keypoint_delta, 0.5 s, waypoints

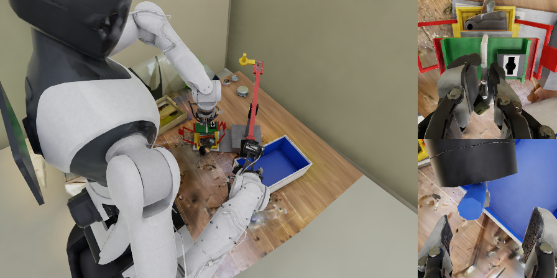R 156 754 391, 16 70 69, 94 10 -32, 82. L -11 767 655, -2 97 25, 100 0 8, 6. Camera 919, 0 81 58, 100 0 0

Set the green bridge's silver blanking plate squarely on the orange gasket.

R500501499496498503505498501 L504515500488499501501498502
